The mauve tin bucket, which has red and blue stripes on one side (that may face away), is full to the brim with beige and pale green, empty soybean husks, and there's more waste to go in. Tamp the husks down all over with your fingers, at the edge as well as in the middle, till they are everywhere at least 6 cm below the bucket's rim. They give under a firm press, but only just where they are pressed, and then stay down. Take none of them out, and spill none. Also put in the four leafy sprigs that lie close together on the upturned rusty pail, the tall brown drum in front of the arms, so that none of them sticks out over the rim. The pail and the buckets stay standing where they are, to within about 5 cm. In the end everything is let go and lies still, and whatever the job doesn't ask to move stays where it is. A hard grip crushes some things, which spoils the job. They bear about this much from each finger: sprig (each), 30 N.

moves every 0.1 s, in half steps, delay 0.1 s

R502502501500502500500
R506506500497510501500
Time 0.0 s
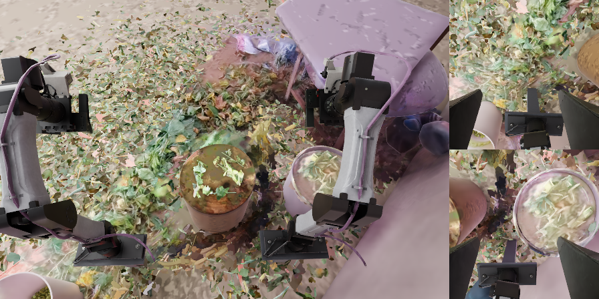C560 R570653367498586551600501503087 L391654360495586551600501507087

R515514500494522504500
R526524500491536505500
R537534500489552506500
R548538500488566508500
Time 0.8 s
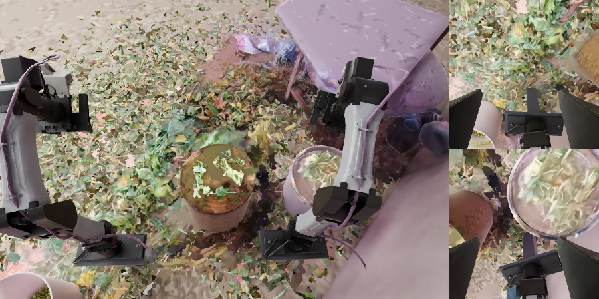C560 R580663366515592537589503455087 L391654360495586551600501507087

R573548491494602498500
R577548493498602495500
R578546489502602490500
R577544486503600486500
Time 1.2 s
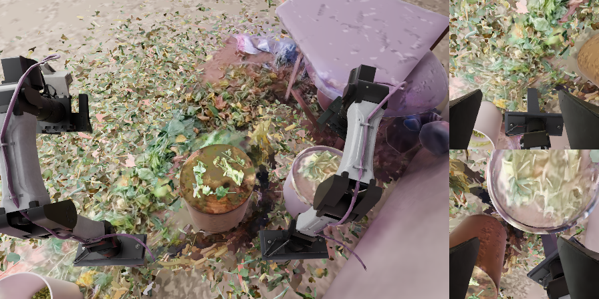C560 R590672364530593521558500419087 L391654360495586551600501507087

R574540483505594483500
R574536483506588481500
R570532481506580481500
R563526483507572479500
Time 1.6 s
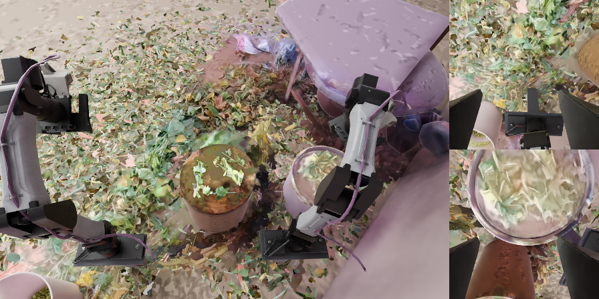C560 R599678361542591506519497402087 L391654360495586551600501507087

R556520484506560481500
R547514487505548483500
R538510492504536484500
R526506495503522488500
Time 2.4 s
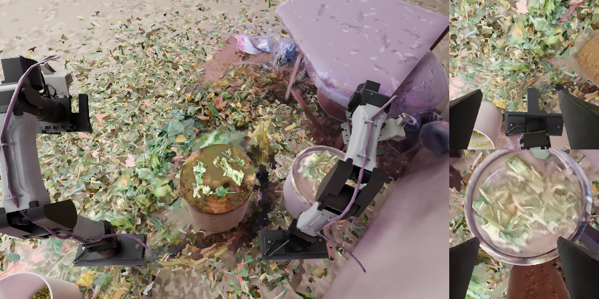C560 R605682360549587495491500400087 L391654360495586551600501507087

R514500497500506494500
R512500496500506496500
R508498497
R504500500
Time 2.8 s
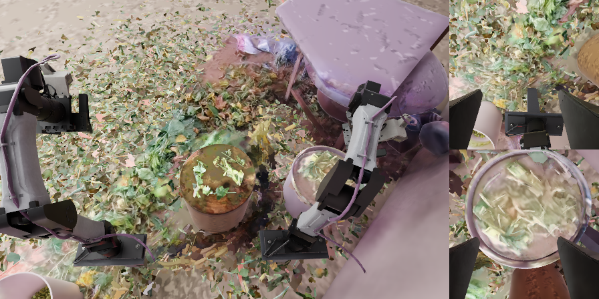C560 R607682359551586494489500401087 L391654360495586551600501507087

hold
hold
hold
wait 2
R504528500501506503460
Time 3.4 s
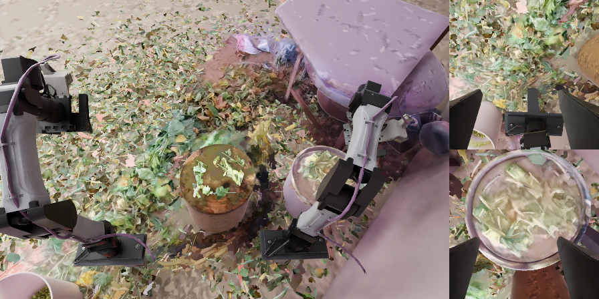C560 R607682359551586494488500401087 L391654360495586551600501507087

R511558500502512505460
R509568493501516509460
R508574492499518513460
R506578496503520514467
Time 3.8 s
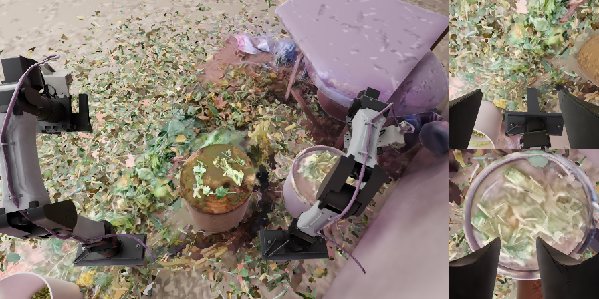C560 R610691359550586491481500402019 L391654360495586551600501507087

R502574496504518512488
R500576496505518515500
R501578498507518516500
R501574498505518515500
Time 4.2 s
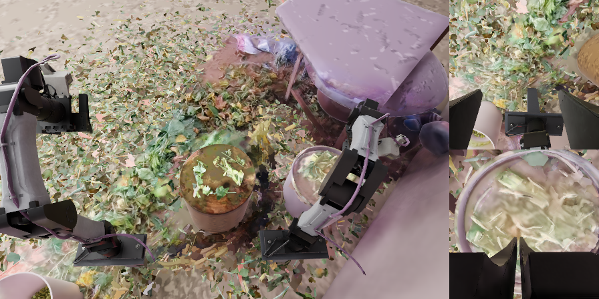C560 R613703359545588487470502405003 L391654360495586551600501507087

R500578496504518517500
R501580498505520515500
R499572497505518515500
R493576497504512512500
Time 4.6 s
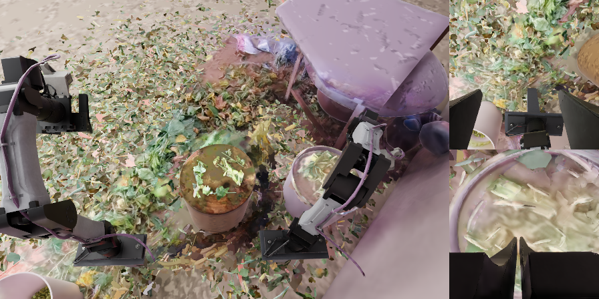C560 R615716358539591484461501408003 L391654360495586551600501507087

R491580501503506508500
R486568498501502509500
R472568484494500515500
R462568478492500520500
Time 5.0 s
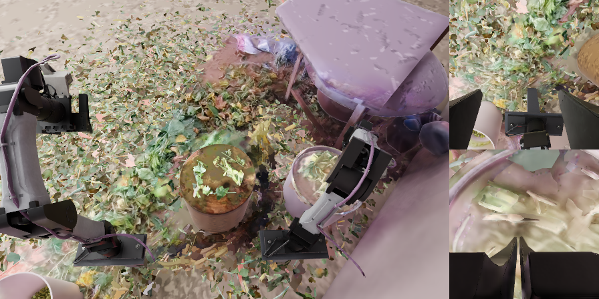C560 R615727358538591483458501409003 L391654360495586551600501507087

R458566476491500522500
R458590476491500522500
R458614476491500522500
R457602474491500522500
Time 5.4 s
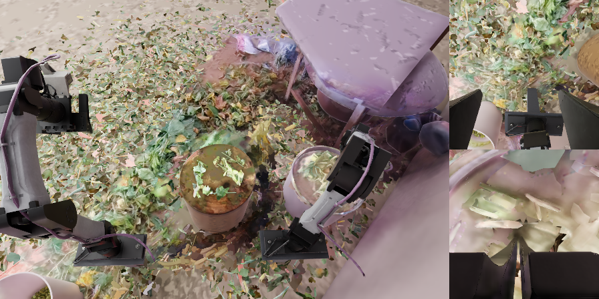C560 R615734358538591484458501409003 L391654360495586551600501507087

R458602472491500522500
R458608472492500520500
R456600471492500520500
R457572469491500522500
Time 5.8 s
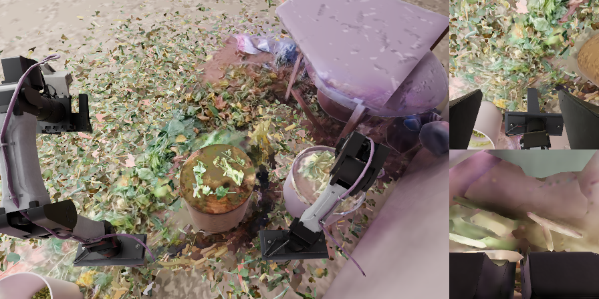C560 R615745358538591484458501409003 L391654360495586551600501507087

R456550471492500520500
R474524485495500513500
R492496499500500504500
R491462501500498504500
R491426501501496507500
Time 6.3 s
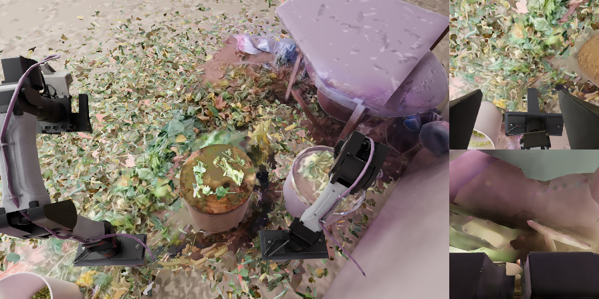C560 R615744358537591483458500409003 L391654360495586551600501507087

R495386507501480507500
R508354527507464505500
R489372515507456503500
R464408494504454506500
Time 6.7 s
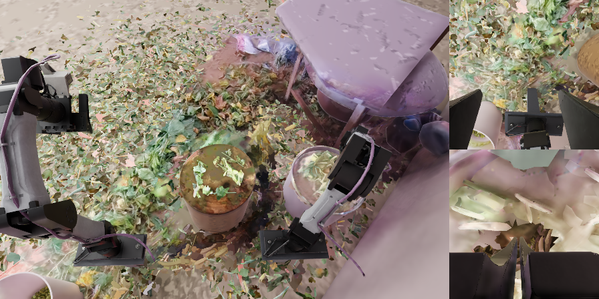C560 R614727356536592483467496406003 L391654360495586551600501507087

R441438471498454510500
R428476459495450513500
R424502458492444514500
R444530473491440516500
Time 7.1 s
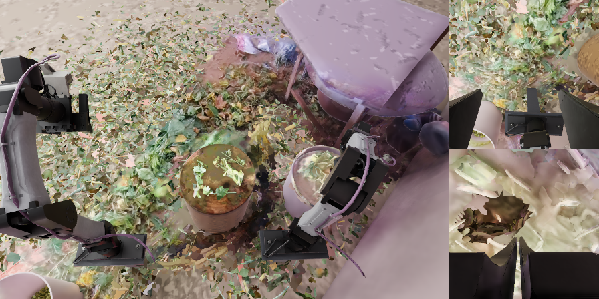C560 R606722349535593487487491401003 L391654360495586551600501507087

R467548495492438514500
R466560493490452520500
R452572476485468526500
R453556476488480523500
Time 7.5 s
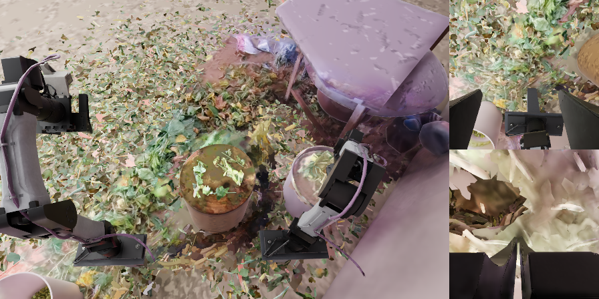C560 R604728349535593493508489401003 L391654360495586551600501507087

R453576476489486521500
R454600475489488521500
R454592475487490521500
R453592472489492521500
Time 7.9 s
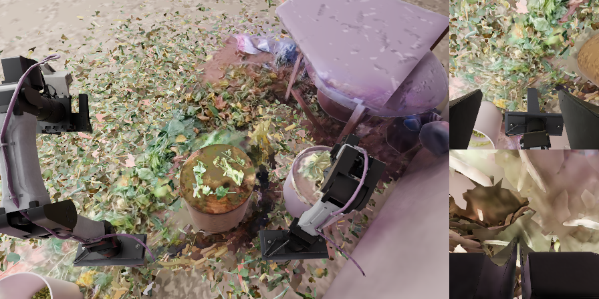C560 R604737349535593493511489401003 L391654360495586551600501507087

R452598474490492520500
R453588472490492520500
R453560472489494521500
R453540472490494520500
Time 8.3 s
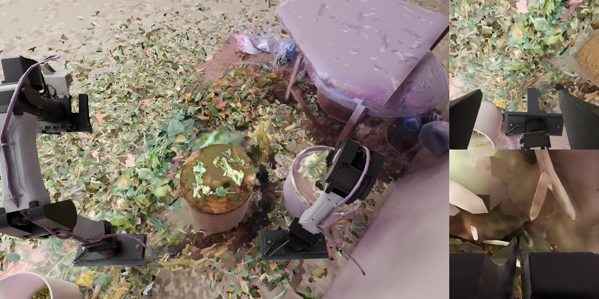C560 R604745349535593494511489401003 L391654360495586551600501507087

R466518484492492514500
R480498496497492507500
R480462496497492507500
R479426498499492508500
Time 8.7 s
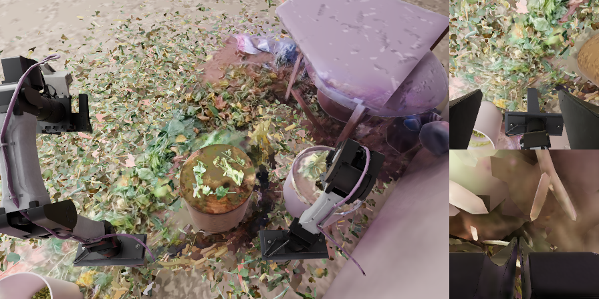C560 R604744348534594492512487401003 L391654360495586551600501507087

R484386507507504505500
R502358531522516498500
R499380565528522496500
R489414584527524498500
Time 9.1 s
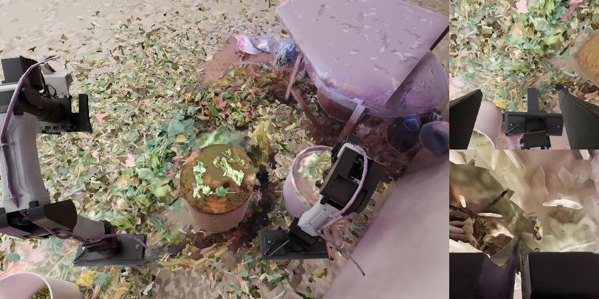C560 R602727346532594489506487401003 L391654360495586551600501507087

R478442590522524500500
R471474592520528504500
R470502589520534504500
R475532561519538506500
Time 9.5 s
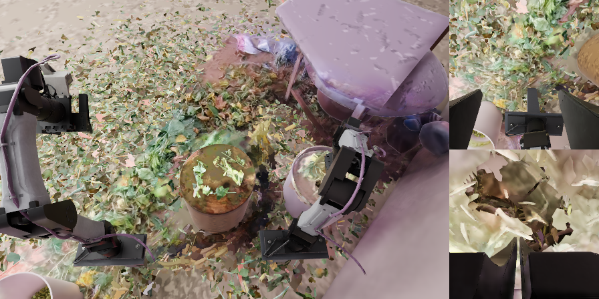C560 R600722359532594493494495400003 L391654360495586551600501507087

R481548535519540506500
R478560506510528508500
R464574472493516517500
R462564467489506517500
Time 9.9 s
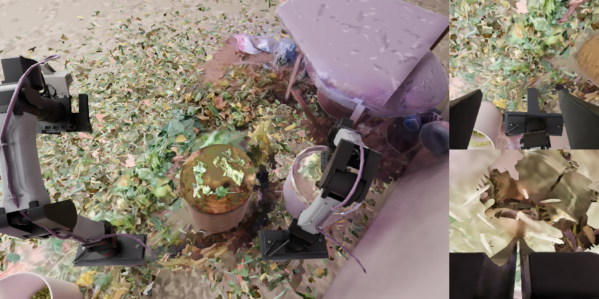C560 R599728363532595495478502403003 L391654360495586551600501507087

R463582469487502516500
R463598469486502518500
R464602468486500518500
R462578467487500516500
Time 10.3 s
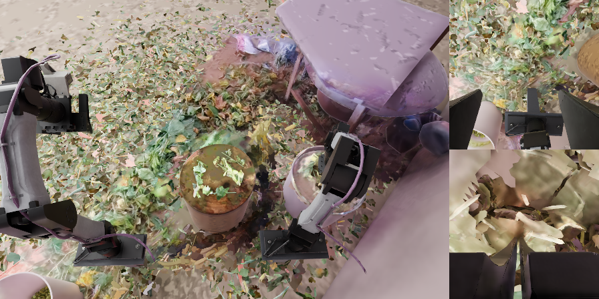C560 R600737363532595495476502403003 L391654360495586551600501507087

R460570466487500516500
R462568467487500516500
R462570467487498516500
R462566467487498516500
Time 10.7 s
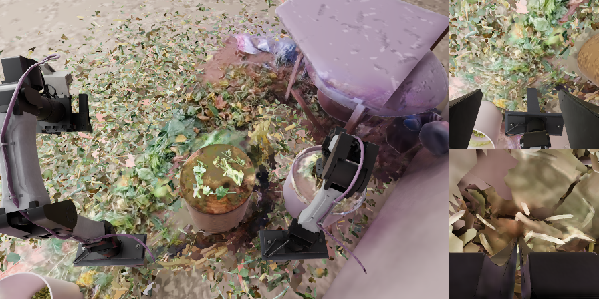C560 R600742363532595494476503403003 L391654360495586551600501507087

R463560465489498517500
R463558465489498517500
R462556467487498516500
R460556466487498516500
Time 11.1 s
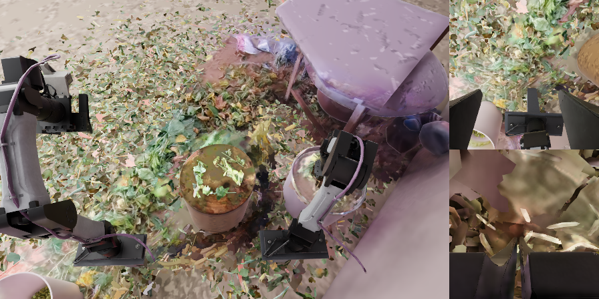C560 R600745363532595495476503403003 L391654360495586551600501507087

R460558466487498516500
R461554464487498516500
R461552464487498516500
R461550464487498516500
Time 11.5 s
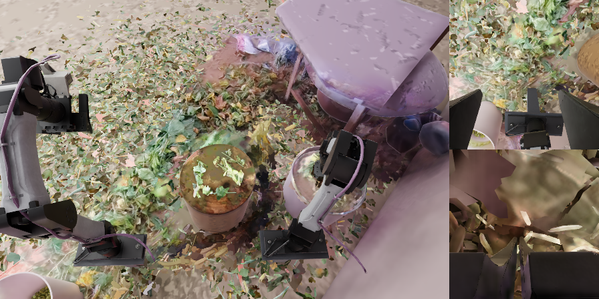C560 R600747364532595495476503403003 L391654360495586551600501507087

R461548464487498516500
R461548464487498516500
R461548464487498516500
R461548464487498516500
R461548464487498516500
R472524484495498513500
R484502502501498507500
R482458501501498507500
R482416501501498507500
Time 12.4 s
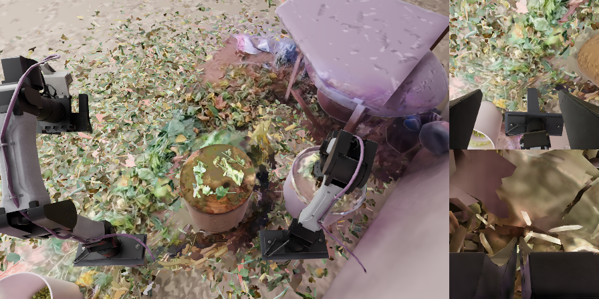C560 R599746363532595494476502403003 L391654360495586551600501507087

R486378507510504513500
R498350532528510511500
R476374547533512514500
R447410545531512515500
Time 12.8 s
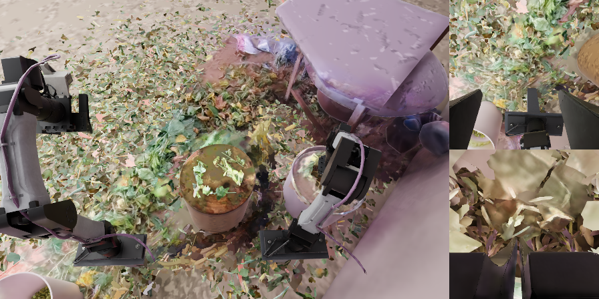C560 R597727362526596495472503404003 L391654360495586551600501507087

R427440541525512519500
R417468544526512521500
R417484548530516521500
R436516534529518525500
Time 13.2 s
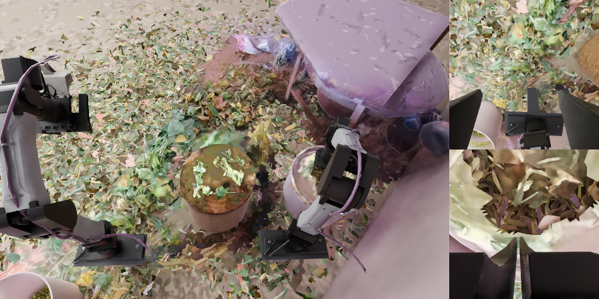C560 R588723367520598503465510407003 L391654360495586551600501507087

R455542516525520528500
R467556484506514522500
R474560459489506515500
R475564446480500511500
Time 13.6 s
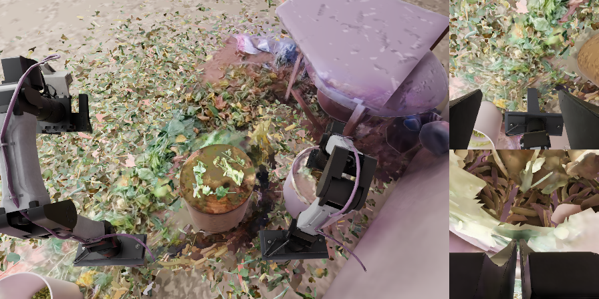C560 R585729369514598512457517411003 L391654360495586551600501507087

R475588446478498511500
R476612447478498511500
R476606447478498511500
R475604446478498511500
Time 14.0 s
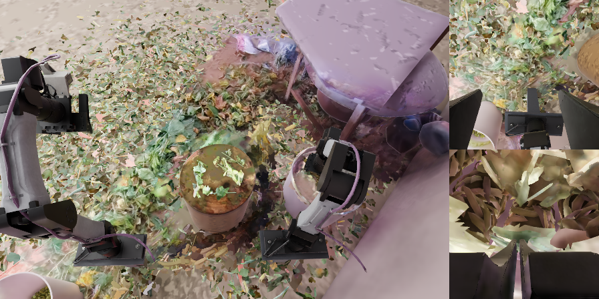C560 R585739369514598512457517412003 L391654360495586551600501507087

R475610446479498509500
R473602445479498509500
R472574443478498511500
R472554443479496509500
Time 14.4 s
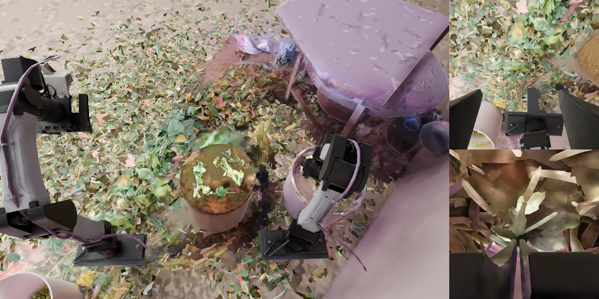C560 R585747370514598513456518412003 L391654360495586551600501507087

R473524471489496511500
R475498498502496512500
R473458493499494513500
R472416490497492512500
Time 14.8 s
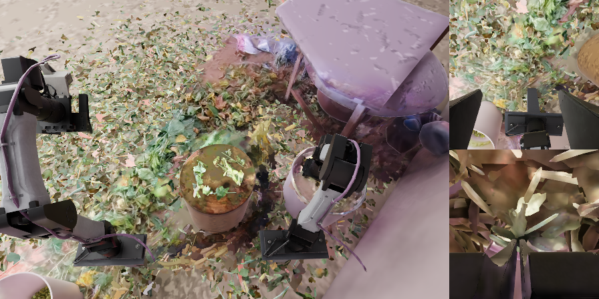C560 R585746369514598512456517412003 L391654360495586551600501507087

R478376500499476508500
R495348533509460499500
R497372514512452496500
R493410475510450498500
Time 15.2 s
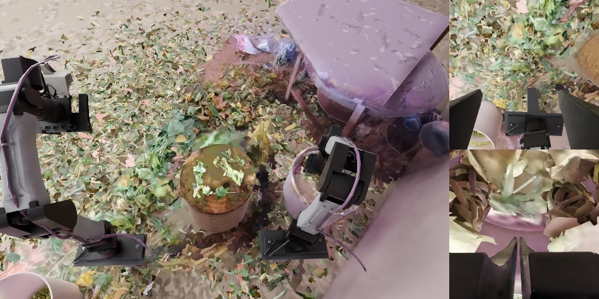C560 R583728367510599508466511407003 L391654360495586551600501507087

R486438440503452499500
R483470430500446500500
R475498425498440499500
R476532447494436500500
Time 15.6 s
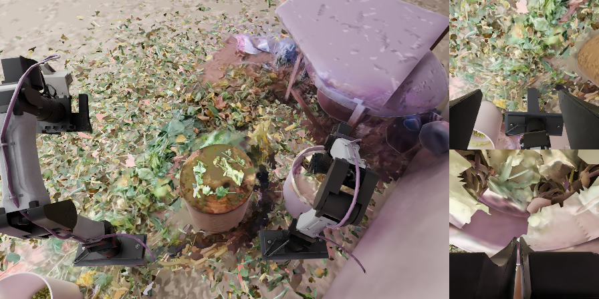C560 R582722356511599509487510401003 L391654360495586551600501507087

R482548475494436500500
R488558478488452502500
R482570454477468503500
R483552452479480504500
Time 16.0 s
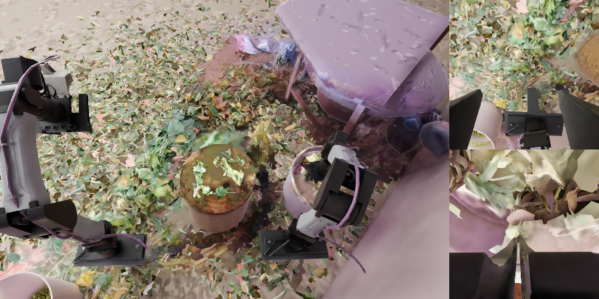C560 R582729354511599510509509401003 L391654360495586551600501507087

R483574452479486504500
R482594454481488503500
R481584451481490503500
R480586449479492504500
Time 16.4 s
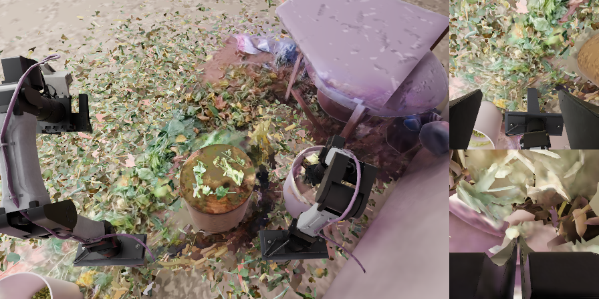C560 R582738355511599511511510401003 L391654360495586551600501507087

R481594451481492505500
R480584449479492504500
R478556448479492504500
R478534450481492505500
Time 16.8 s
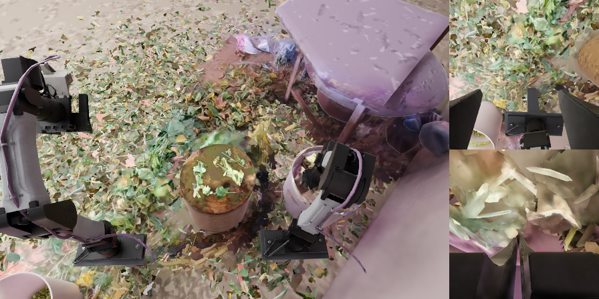C560 R583746355511599511512510401003 L391654360495586551600501507087

R481514468489492506500
R481494488497492507500
R479462483495488507500
R478426485496484505500
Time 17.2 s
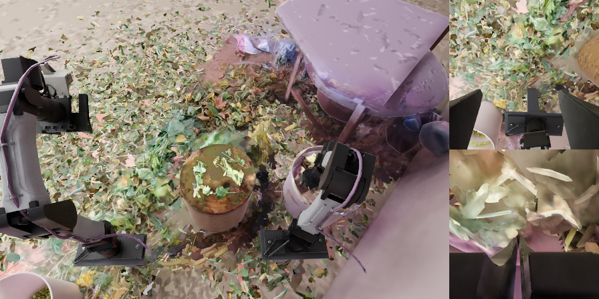C560 R582745353510599509512507401003 L391654360495586551600501507087

R486388498497470501500
R500358532509454495500
R517382516511448494500
R529418482509450495500
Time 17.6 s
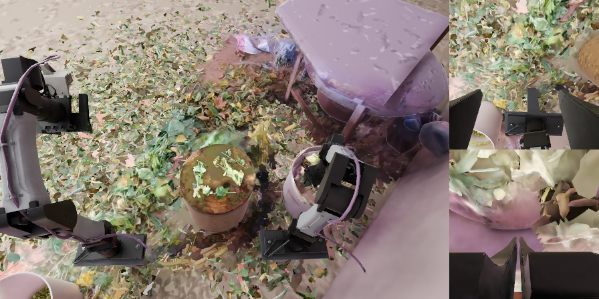C560 R581727351508600505526503403003 L391654360495586551600501507087

R533442451502452496500
R538468444500446496500
R537488446500438494500
R520524461496434494500
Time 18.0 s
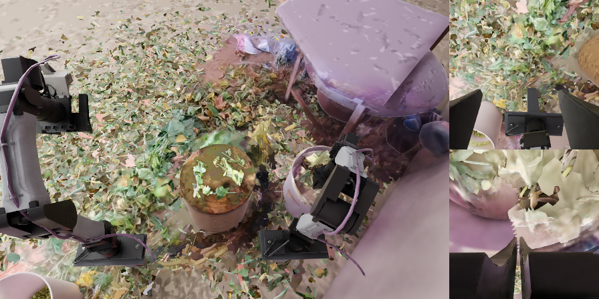C560 R587722342509599505545500411003 L391654360495586551600501507087

R505550478493430495500
R489558478490448502500
R477562467484466508500
R477570473488480508500
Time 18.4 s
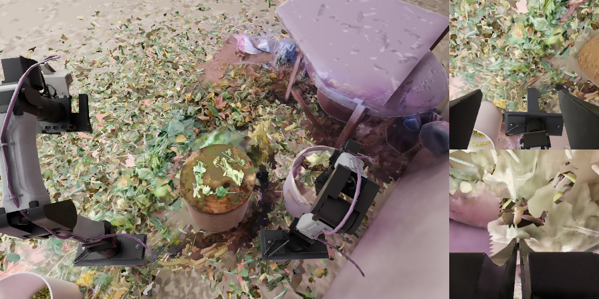C560 R589729339511599506564497423003 L391654360495586551600501507087

R475582472488486508500
R475580472488488508500
R474556470487490510500
R474550470487490510500
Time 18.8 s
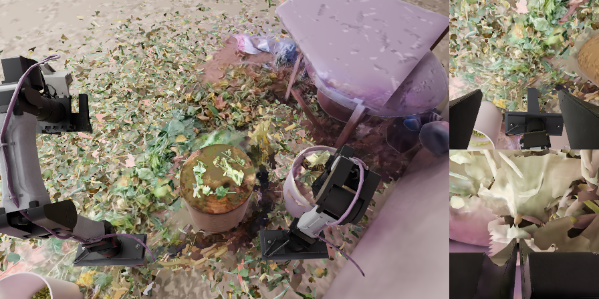C560 R590739340512599506566497425003 L391654360495586551600501507087

R472550469489492511500
R472552469489492511500
R470546468489492511500
R472546469490492509500
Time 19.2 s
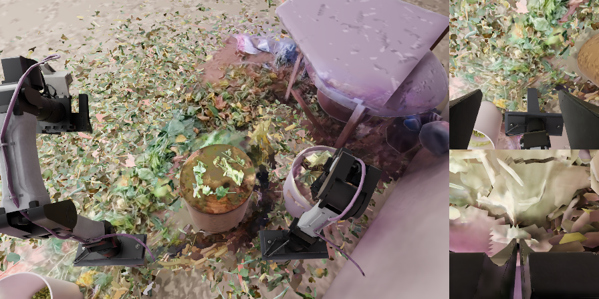C560 R590743340512599507566497425003 L391654360495586551600501507087

R471542466487492510500
R471540466487492510500
R471540466487492510500
R469536465487492510500
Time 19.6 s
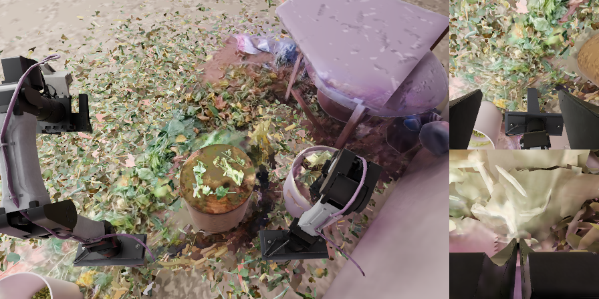C560 R590746341512599507566497425003 L391654360495586551600501507087

R471532466487492510500
R471528466489492511500
R470526468489492511500
R470524468489492511500
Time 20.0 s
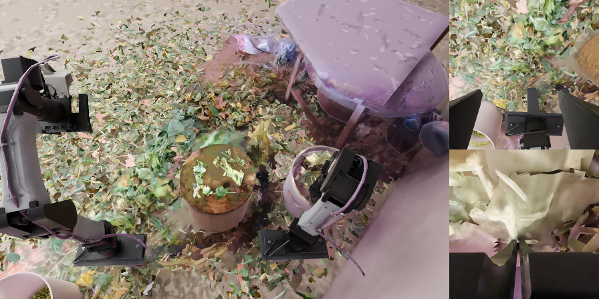C560 R590747341512599507566497425003 L391654360495586551600501507087

R470524468489492511500
R471524466489492511500
R470524468489492511500
R470522468489492511500
R479510478492492508500
R484496487496492505500
R483456484494490504500
R482418486494486504500
R489382500498470499500
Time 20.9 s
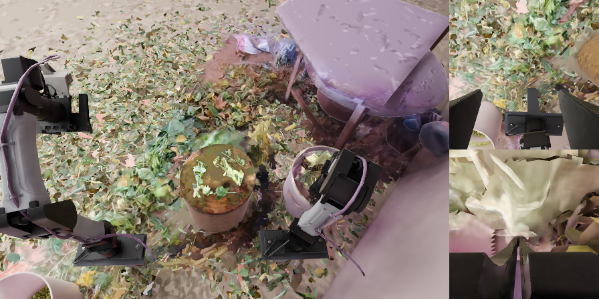C560 R587742334507600498567494426003 L391654360495586551600501507087

R508360534509456493500
R538386529510450491500
R558422511508450492500
R571444490502450496500
